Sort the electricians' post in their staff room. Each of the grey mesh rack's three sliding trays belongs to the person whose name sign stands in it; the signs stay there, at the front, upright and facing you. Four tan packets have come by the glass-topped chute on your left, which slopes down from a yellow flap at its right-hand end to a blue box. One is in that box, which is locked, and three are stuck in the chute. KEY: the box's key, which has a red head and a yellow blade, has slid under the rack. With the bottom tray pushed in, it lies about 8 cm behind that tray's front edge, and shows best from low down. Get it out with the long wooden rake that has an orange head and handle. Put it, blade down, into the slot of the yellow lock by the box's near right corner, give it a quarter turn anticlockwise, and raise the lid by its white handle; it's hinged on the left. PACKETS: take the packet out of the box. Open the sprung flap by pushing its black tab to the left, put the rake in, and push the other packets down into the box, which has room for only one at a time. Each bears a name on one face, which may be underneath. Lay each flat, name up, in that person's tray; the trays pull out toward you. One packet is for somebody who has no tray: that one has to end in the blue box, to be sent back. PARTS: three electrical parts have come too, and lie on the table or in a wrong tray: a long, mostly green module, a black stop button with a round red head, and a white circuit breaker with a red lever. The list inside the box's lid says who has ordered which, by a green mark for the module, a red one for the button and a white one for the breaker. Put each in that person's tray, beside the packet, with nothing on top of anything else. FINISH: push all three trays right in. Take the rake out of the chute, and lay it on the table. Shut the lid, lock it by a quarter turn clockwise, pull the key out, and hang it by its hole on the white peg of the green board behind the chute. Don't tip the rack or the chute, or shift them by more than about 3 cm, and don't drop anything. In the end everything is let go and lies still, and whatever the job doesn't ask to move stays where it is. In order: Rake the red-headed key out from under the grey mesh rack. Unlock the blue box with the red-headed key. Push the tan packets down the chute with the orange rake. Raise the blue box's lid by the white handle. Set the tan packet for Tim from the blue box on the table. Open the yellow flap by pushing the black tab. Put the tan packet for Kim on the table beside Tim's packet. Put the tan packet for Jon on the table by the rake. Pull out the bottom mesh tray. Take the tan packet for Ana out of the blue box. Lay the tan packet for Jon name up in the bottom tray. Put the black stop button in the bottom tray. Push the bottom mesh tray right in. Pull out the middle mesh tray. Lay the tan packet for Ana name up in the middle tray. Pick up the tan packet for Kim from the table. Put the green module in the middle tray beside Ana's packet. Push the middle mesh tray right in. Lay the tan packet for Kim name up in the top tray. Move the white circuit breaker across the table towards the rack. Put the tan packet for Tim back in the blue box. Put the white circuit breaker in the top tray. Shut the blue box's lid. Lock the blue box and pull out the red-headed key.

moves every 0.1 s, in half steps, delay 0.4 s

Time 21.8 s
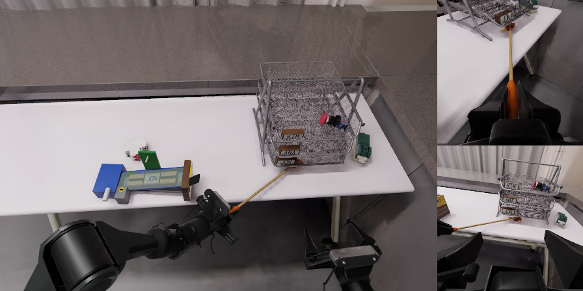C555 R563657304489523597598487514100 L509686323564555554563501423015

L454526481494498506490
L454526481494498506490
L454526481494498506490
L452526482494500506490
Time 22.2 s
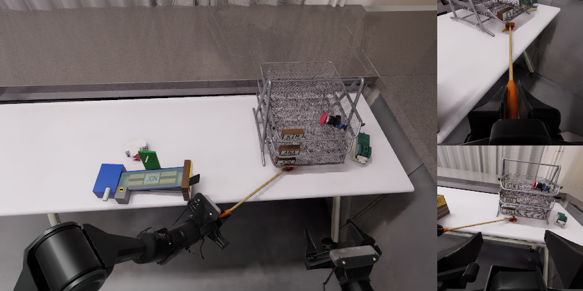C555 R563657304489523597598487514100 L503685320564555553563501422015

L451528480494500506490
L451528480492498507490
L453528479492498507490
L453528479492498507490
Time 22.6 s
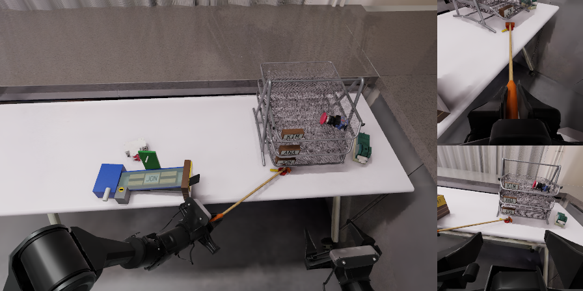C555 R563657304489523597598487514100 L497685317564555553563501422015

L453530479492498507490
L450530479492498507490
L450530479492498507490
L450530479492498507490
